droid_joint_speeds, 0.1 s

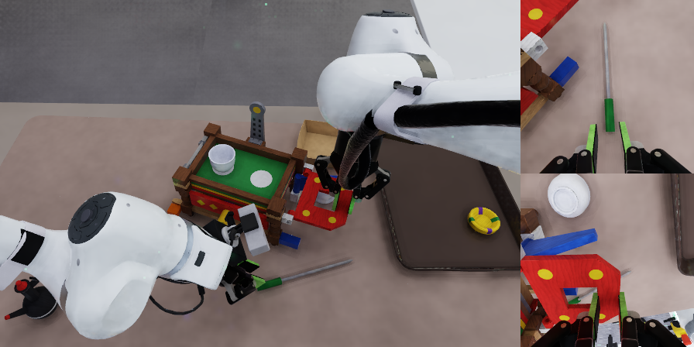R joints -21 3 44 -116 8 105 38, 445 -197 118, -30 6 -95, -30 -96 3, 25. L joints -124 -15 73 -154 -10 182 35, 323 -29 60, 17 -55 -82, -94 -33 3, 29. Camera 12 -52 743, 63 2 -78, 3 -100 0

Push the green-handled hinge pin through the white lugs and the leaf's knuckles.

[0.00, 0.00, 0.00, 0.00, 0.00, 0.00, 0.00, 1.00, -0.38, 0.00, 0.36, 0.01, -0.02, 0.07, 0.04, 0.66]
